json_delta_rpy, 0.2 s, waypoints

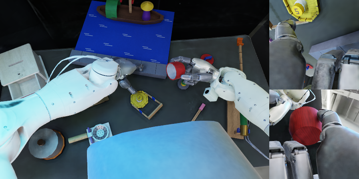R 452 -139 187, -26 93 26, -84 -35 41, 59, tips -49 -62 202, -47 -133 201, -20 -77 98, -1 -80 91, 17 -86 81. L 487 14 69, -14 -20 -97, 96 -27 -8, 95, tips -62 47 198, -65 158 196, -20 75 101, 0 78 94, 18 84 83. Camera 173 44 791, 36 -4 -93, -11 -99 0

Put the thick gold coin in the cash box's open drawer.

{"right": {"position": {"x": 0.2, "y": -0.1, "z": -0.1}, "rotation": {"roll": 0.1, "pitch": 0.0, "yaw": 0.0}, "grip": 0.17, "thumb": {"thumb_x": 0.0, "thumb_y": 0.1, "thumb_z": 0.0}, "index": {"index_x": 0.1, "index_y": 0.2, "index_z": 0.0}}, "left": {"position": {"x": -39.6, "y": -8.8, "z": -14.0}, "rotation": {"roll": 7.6, "pitch": -5.2, "yaw": -8.9}}}
